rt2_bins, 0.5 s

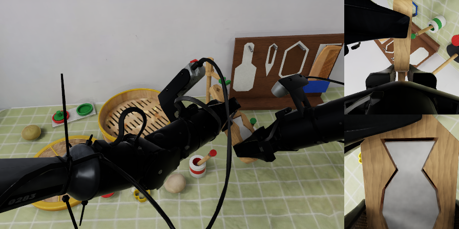R 308 -104 169, 31 64 -70, 63 -69 -35, 60. L 362 -65 205, 70 -65 -29, 20 57 -79, 19. Camera 18 20 539, 71 4 -70, -1 -100 -7

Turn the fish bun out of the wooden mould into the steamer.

0 128 128 128 128 127 129 52 128 129 127 130 128 128 232
